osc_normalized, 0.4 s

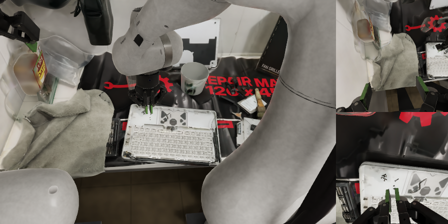R 427 -30 55, -16 -2 -99, 14 -99 0, 12. L 345 269 371, 43 -1 -90, -2 -100 0, 87. Camera -125 -5 694, 64 -11 -76, -10 -99 6

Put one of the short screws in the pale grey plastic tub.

[-0.081, -0.022, -0.050, 0.003, 0.010, 0.027, 0.70, 0.000, 0.000, 0.000, 0.000, 0.000, 0.000, -0.99]
